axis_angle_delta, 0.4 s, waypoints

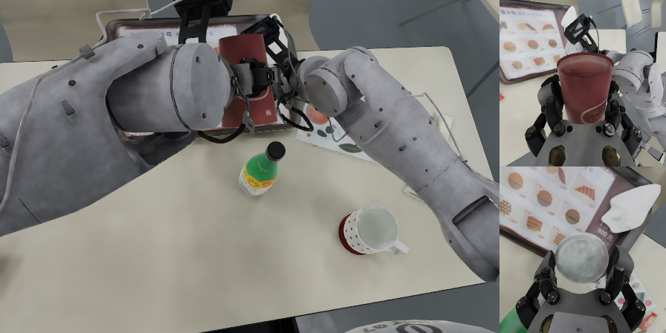R 580 -6 88, 46 30 -84, 56 -83 1, 98. L 474 75 303, 47 -50 -73, -15 -86 49, 79. Camera 181 200 838, 27 -20 -94, -10 -98 18

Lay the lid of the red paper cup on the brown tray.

right position: 0.1 0.3 -5.4; rotation: -0.13 0.61 -0.78 4.0; gripper: 5.6
left position: -1.1 -1.1 0.4; rotation: 0.02 -1.00 -0.06 9.8; gripper: 3.8
